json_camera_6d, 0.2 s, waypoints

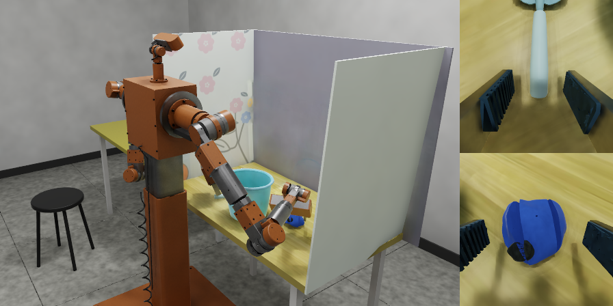R 266 263 1765, 21 47 86, 95 11 -30, 88. L -59 178 2021, 37 87 33, 11 31 -94, 48. Camera 905, 0 -94 -34
{"right": {"position": [0.266, 0.263, 1.765], "rotation": [0.232, -0.877, 0.421, 0.949, 0.108, -0.297], "gripper": 0.088}, "left": {"position": [-0.059, 0.178, 2.021], "rotation": [0.923, -0.384, -0.019, 0.110, 0.311, -0.944], "gripper": 0.048}}

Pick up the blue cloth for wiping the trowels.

{"right": {"position": [0.266, 0.269, 1.773], "rotation": [0.231, -0.879, 0.417, 0.948, 0.108, -0.298], "gripper": 0.088}, "left": {"position": [-0.058, 0.184, 2.023], "rotation": [0.922, -0.386, -0.019, 0.107, 0.302, -0.947], "gripper": 0.045}}
